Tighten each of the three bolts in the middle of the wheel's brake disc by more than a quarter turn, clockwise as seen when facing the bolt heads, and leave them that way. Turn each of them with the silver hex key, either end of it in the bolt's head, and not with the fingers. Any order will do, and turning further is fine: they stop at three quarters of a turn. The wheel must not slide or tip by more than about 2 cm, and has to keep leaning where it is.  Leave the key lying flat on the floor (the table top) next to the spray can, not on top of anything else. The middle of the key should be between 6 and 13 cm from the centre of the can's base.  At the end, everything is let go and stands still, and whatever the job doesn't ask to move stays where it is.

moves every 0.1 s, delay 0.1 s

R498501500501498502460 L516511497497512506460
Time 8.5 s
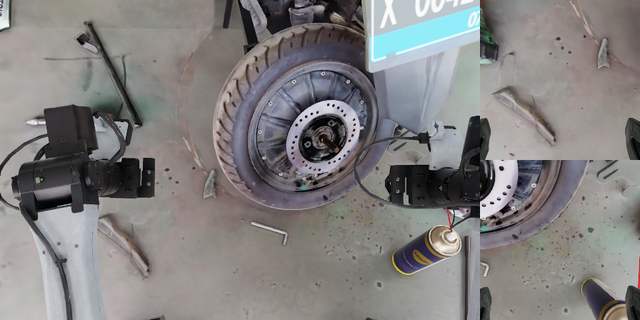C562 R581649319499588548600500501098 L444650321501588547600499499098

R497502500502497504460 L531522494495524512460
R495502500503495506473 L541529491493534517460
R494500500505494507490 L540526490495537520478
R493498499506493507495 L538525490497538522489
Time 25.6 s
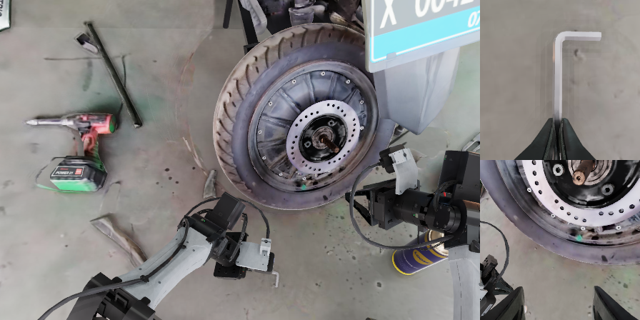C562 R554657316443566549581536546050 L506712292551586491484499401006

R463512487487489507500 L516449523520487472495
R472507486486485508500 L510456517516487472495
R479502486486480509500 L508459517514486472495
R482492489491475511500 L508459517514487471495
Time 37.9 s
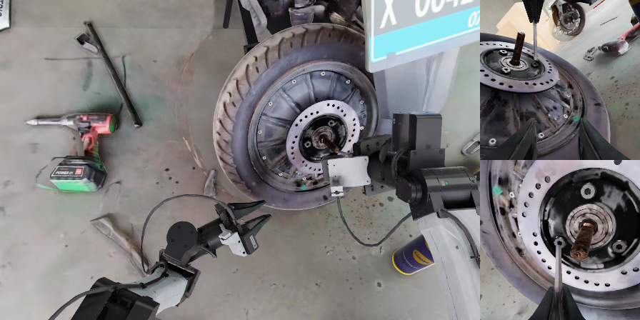C562 R556655337479576562480435573006 L513677315588495546540561431032

R499503502
R499503502 L501498501
R498503501
R499503502
R499503502
R498502501
R498503501 L501498500
R499503502
R499503502
R499502501
R499502502
R499503502
R499502502
R499502501
R499502501
R499502502
R499503502
R499502502
R499502502
R498504502
R498505503497502501496
R498506503497502501496
R498507504497501501496
R498507503497501501496
R498507503497501501496
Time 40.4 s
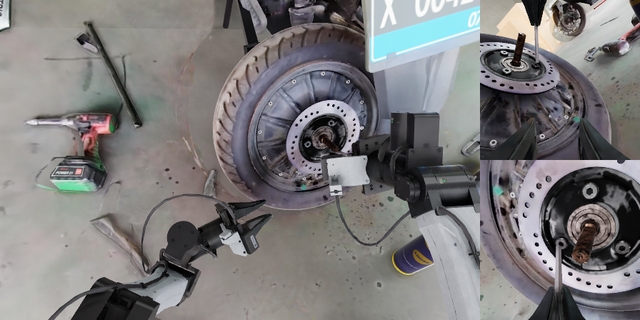C562 R556656337480576561480436574006 L514676315588494546540561432032

R498508503496501501496
R498508504496501501496
R498508504497501501496
R498507503497501501496
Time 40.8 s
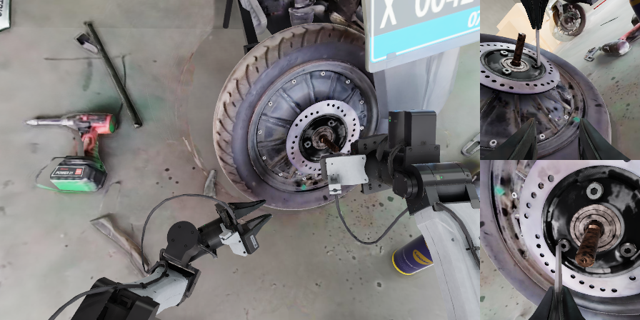C562 R556657338480577560480437575006 L514676315588494546540561432032

R498508503496501501496
R497510504496501501496
R500500500500500500496
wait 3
R499500501
R499499502
R498498505
R496496507
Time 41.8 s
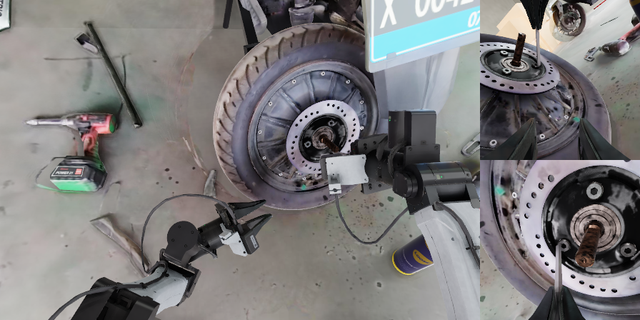C562 R556657338480578560480437575006 L514676315588494546540561432032

R495495509
R494496511
R494494512
R493493512
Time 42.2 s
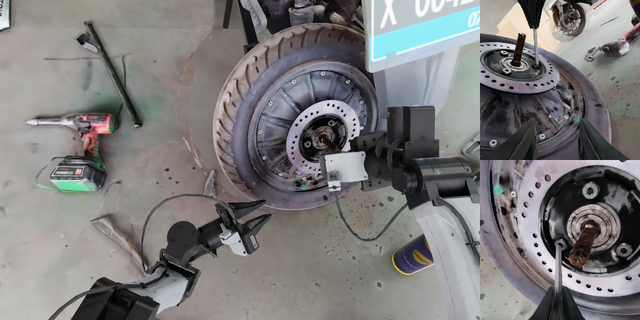C562 R556656338481579559479438576005 L514676315588494546540561432032

R493492512
R492490513
R492490512503500502496
R493490512503500503496
